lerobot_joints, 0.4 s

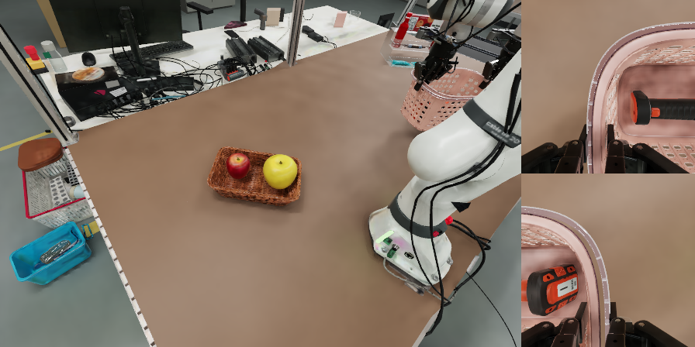R joints 16 -45 54 -153 39 116 69, 126 -175 236, 1 1 -100, -50 -86 -1, 26. L joints -29 -1 -31 -128 1 126 -31, 269 80 237, 1 1 -100, -49 -87 -2, 21. Camera 2 1096 671, 48 -46 -75, -63 -77 8
{"right_j1.pos": 15.6, "right_j2.pos": -45.5, "right_j3.pos": 53.6, "right_j4.pos": -152.5, "right_j5.pos": 38.8, "right_j6.pos": 116.0, "right_j7.pos": 69.0, "right_grip.pos": 29, "left_j1.pos": -28.9, "left_j2.pos": -0.8, "left_j3.pos": -31.0, "left_j4.pos": -127.6, "left_j5.pos": 1.0, "left_j6.pos": 126.1, "left_j7.pos": -31.1, "left_grip.pos": 24}

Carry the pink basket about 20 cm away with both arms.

{"right_j1.pos": 6.0, "right_j2.pos": -39.4, "right_j3.pos": 52.5, "right_j4.pos": -145.9, "right_j5.pos": 32.5, "right_j6.pos": 115.1, "right_j7.pos": 63.9, "right_grip.pos": 0, "left_j1.pos": -25.9, "left_j2.pos": 3.6, "left_j3.pos": -28.3, "left_j4.pos": -119.2, "left_j5.pos": 2.3, "left_j6.pos": 122.0, "left_j7.pos": -25.8, "left_grip.pos": 0}
